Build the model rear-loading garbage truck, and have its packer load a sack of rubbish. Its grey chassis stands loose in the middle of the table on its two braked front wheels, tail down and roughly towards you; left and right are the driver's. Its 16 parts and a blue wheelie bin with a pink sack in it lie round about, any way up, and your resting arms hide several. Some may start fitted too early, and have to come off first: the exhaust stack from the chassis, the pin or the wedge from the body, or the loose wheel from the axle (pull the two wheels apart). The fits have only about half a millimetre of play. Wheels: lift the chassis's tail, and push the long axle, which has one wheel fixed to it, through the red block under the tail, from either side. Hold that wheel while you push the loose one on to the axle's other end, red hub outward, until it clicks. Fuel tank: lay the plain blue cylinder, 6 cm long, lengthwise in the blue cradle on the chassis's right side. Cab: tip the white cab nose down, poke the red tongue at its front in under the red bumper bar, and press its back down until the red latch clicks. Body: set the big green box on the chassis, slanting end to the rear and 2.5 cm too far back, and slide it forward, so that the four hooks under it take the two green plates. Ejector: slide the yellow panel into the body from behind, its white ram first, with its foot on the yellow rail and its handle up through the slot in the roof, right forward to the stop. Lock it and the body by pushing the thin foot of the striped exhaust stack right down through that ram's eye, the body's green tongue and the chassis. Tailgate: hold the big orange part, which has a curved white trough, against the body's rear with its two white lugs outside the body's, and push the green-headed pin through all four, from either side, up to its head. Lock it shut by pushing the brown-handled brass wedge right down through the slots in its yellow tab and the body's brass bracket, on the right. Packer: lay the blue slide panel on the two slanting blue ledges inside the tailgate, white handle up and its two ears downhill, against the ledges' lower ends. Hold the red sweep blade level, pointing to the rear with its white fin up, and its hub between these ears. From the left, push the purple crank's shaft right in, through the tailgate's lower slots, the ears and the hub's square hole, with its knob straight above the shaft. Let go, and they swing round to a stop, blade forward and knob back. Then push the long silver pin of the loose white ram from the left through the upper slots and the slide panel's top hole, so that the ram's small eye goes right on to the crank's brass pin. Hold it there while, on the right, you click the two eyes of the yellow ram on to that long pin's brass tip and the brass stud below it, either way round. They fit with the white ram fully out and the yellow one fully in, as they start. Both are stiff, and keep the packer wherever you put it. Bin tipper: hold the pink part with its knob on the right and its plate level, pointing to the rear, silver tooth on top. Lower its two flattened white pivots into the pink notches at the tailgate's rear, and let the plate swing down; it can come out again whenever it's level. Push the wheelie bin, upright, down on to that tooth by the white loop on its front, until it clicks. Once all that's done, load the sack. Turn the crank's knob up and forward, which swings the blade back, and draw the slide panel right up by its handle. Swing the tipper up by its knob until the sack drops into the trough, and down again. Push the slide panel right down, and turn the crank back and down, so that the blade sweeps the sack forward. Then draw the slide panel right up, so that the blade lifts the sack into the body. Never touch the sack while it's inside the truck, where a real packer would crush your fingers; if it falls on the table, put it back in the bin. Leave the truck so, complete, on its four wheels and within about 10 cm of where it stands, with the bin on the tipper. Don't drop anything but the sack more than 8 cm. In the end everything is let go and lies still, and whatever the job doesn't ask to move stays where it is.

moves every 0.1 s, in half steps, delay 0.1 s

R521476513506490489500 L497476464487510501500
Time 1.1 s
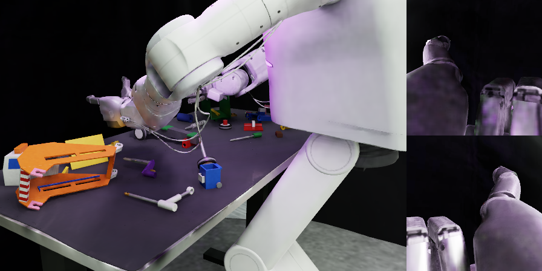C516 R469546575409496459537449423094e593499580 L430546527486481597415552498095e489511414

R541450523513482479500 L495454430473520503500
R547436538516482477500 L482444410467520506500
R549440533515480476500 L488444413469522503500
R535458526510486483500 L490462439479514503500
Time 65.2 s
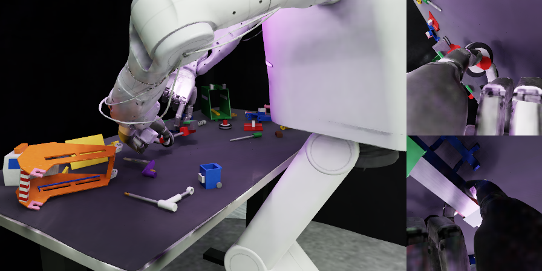C516 R479571534490599507556500583024e553474560 L469577505562564546422540549014e486500404

L504500505
L502500505
hold
hold
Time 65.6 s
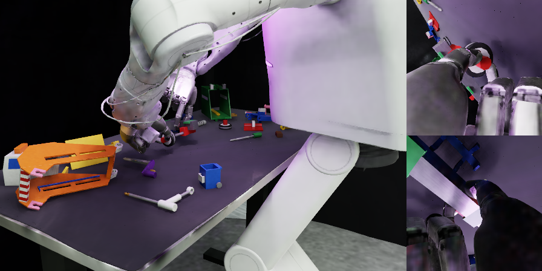C516 R479571534490599507556500583024e553474560 L469577506562564545422540549014e486501404

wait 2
L503500503
L504500505
L505500507
L505500507
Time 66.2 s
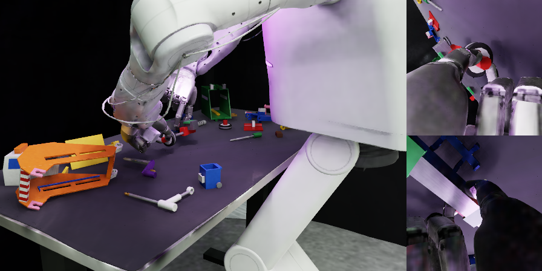C516 R479571534490599507556500583024e553474560 L470577507562564546422540549014e486501405

L505498507
L502498505
L502500505
L505500507
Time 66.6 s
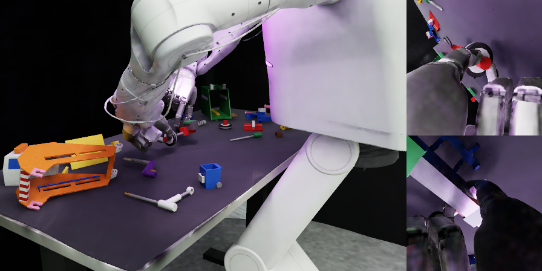C516 R479571534490599507556500583024e553474560 L471577508562564545422540549014e485501405

L505500507
L505500507
L505500507
L505500507
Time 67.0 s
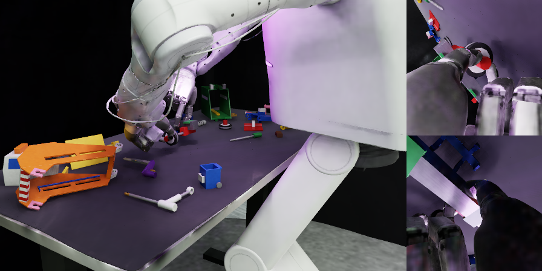C516 R479571534490599507556500583024e553474560 L472577510562564546422540549014e485501406

L505500507
L505500507
L503500507
L503498507
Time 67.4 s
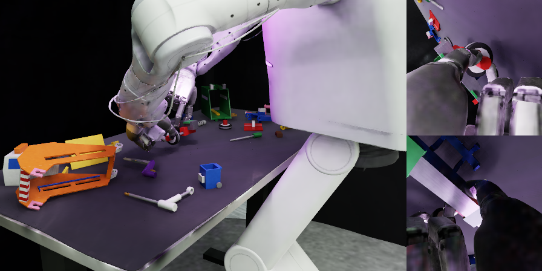C516 R479571534490599507556500583024e553474560 L473577511562564545422540549014e485502407

L505498507
L505500507
L505500507
L504500505
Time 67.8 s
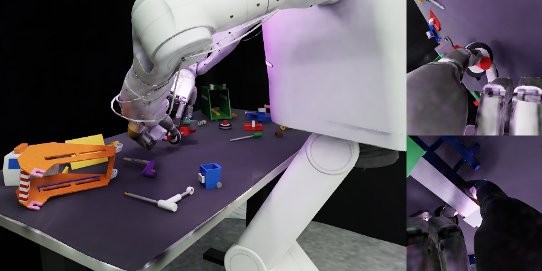C516 R479571534490599507556500583024e553474560 L473577512562564546422540549014e485502407

L504500505
L503500507
L505500507
L505500507
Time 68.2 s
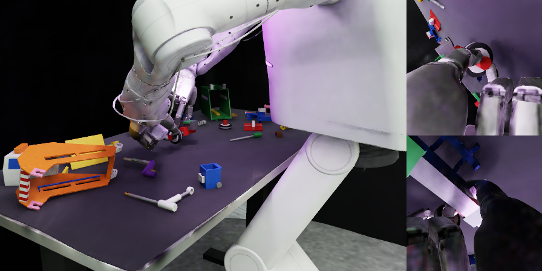C516 R479571534490599507556500583024e553474560 L474577513562564546422540549014e485502408

L505500507
L505498507
L505500507
L503500507
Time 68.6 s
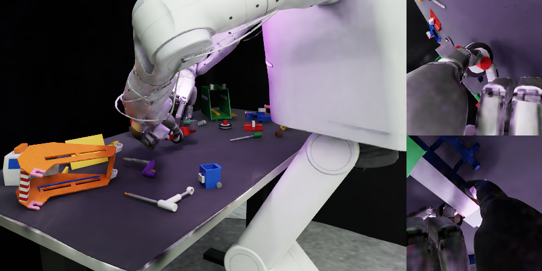C516 R479571534490599507556500583024e553474560 L475577515562564546422540549014e485502409

L505500507
L504500505
L504500505
L505500507
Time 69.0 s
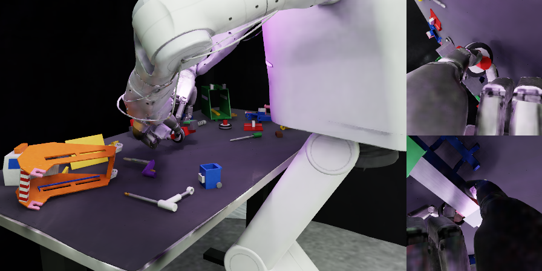C516 R479571534490599507556500583024e553474560 L476577516562564546422540549014e485503410

L505500507
L505500507
L505500507
L505500507
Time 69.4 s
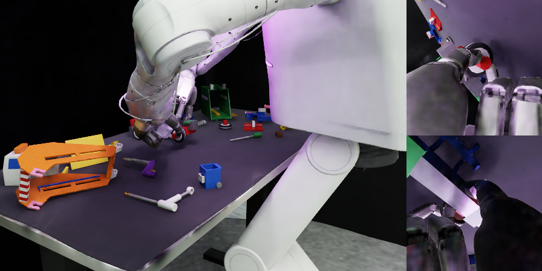C516 R479571534490599507556500583024e553474560 L477577517562564546422540549014e485503410

L505500507
L505500507
L505498507
L506498508
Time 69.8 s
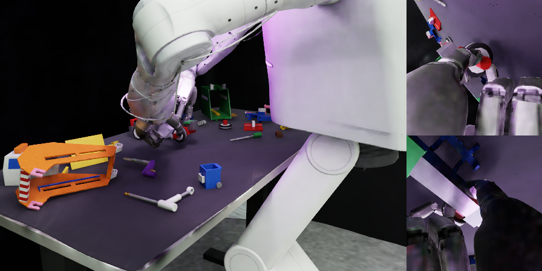C516 R479572535490599507556499583024e553474560 L477577518561565545422540548014e485503411

L500500500
R500498496 L500500500
R500498496
hold
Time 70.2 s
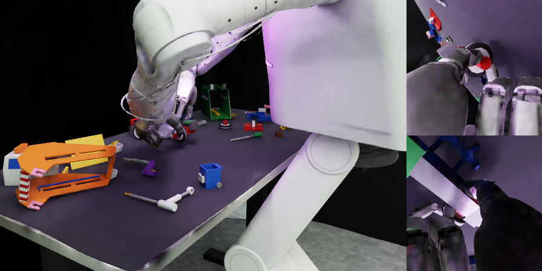C516 R479571535490599508556499583024e553474560 L477577518561564546422540548014e485503411

hold
L502498499
hold
L503498503
L506498504
L507498506
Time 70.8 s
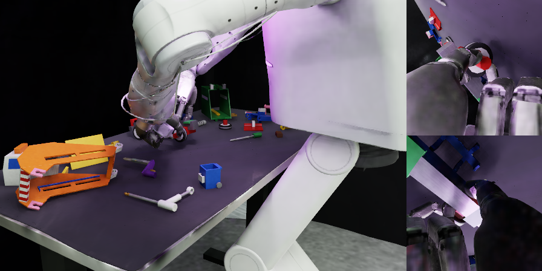C516 R479571535490599508556499583024e553474560 L477577518561565546422540548014e485503411

L505498507
L504498505
L503498503
R498498496 L503498503
R498498496 L503498503
R498500496 L503498503
R498500496 L503498503
R498498496 L503498503
R498498496498500501518 L503496503
R498498496498500501518 L503496503
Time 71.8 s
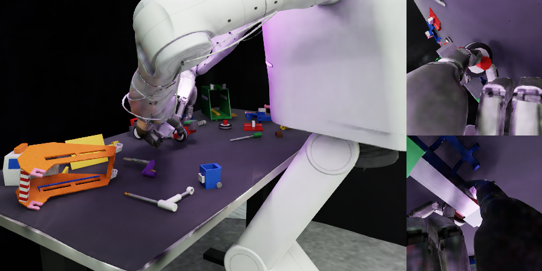C516 R480572535490599508556499583024e553474560 L477577519561565545422540548014e485504411

R500498496498500501516 L503498503
R504502498
hold
hold
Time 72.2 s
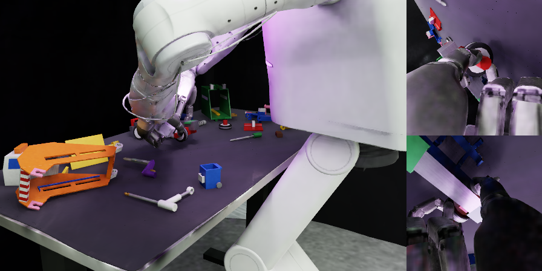C516 R479571534490599507556500583037e554473561 L478577519561564546422540548014e485504412

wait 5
R500484500
R500468500
R506458513501508502500
R514456522503518501500
R516476526503520501500
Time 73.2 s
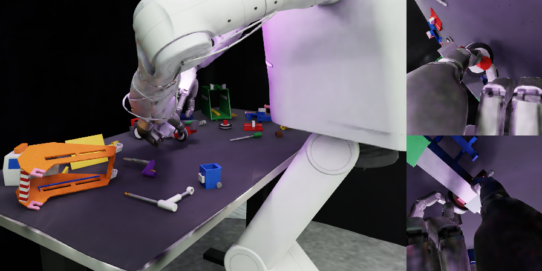C516 R481563536490599509561499579037e556468563 L478577519562564546422540549014e485504412

R515496524500518500500
R517504523500516500500e510480507
R517504523503516501500e508478503
R510502513501512502500
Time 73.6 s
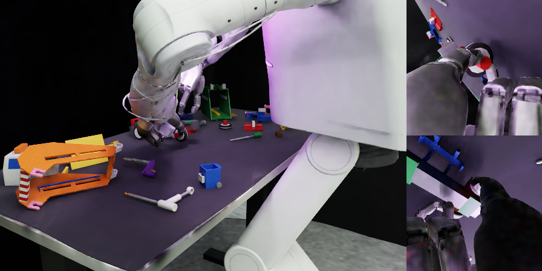C516 R485564541491599511570499571037e560463566 L478577519562564546422540549014e485504412

R511502515500512500500
R513504519502514499500
R514504522503516501500
R516504521503518501500
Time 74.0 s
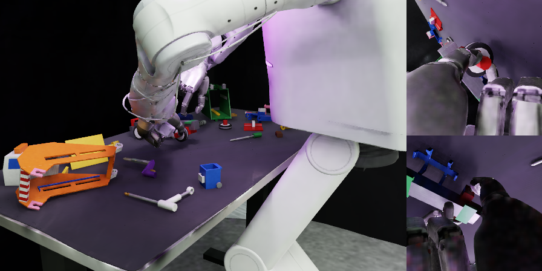C516 R488565545492599513577498564037e562462568 L478577519562564546422540549014e485504412

R513504519500514500500
R512504517500512500500
R515504520503514501500
R516504521504514500500
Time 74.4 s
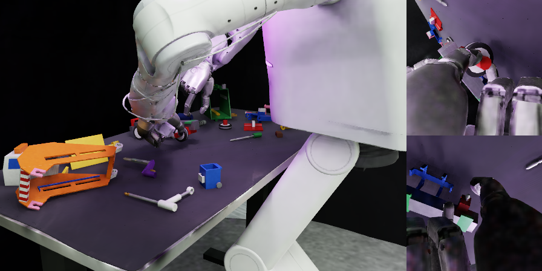C516 R491566549493599515583497555037e565460571 L478577519562564546422540549014e485504412

R517504523504514500500
R513504520503514501500
R513504520503514501500
R515504520503514503500
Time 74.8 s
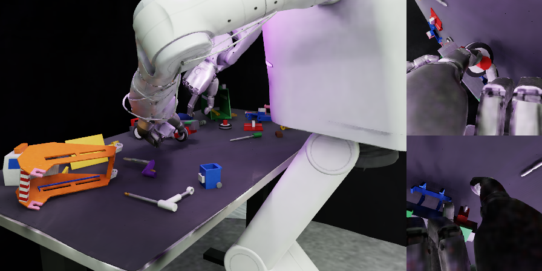C516 R494567553495598518588496547037e568459573 L478577519562564546422540549014e485504412

R516504521505514502500
R517506523504514500500
R516506521504514500500
R516504521505514502500
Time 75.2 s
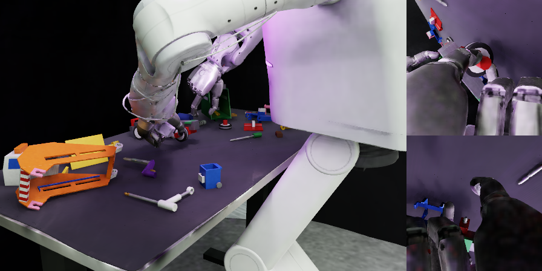C516 R497568557496597522592495538037e570459574 L478577519562564546422540549014e485504412

R516504521505514502500
R516506521505514502500
R516506521505512502500
R516504521505512502500
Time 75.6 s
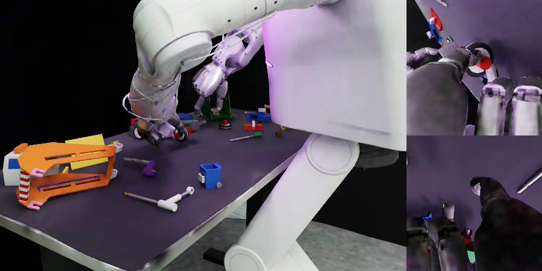C516 R501569562497596526596495529037e573458575 L478577519562564546422540549014e485504412

R508502514504508500500
R510502513504508500500
R514504518505512502500
R516506521507512501500
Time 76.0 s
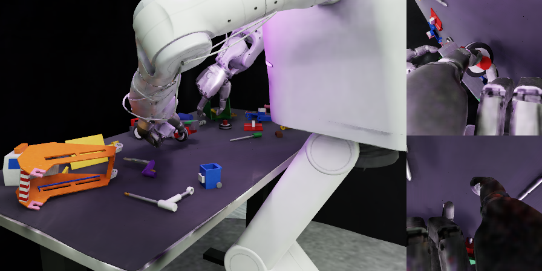C516 R504570566498595531598495520037e574458576 L478577519562564546422540549014e485504412

R516506521507512501500
R516504521507512501500
R511502515503508501500
R511504515503508503500
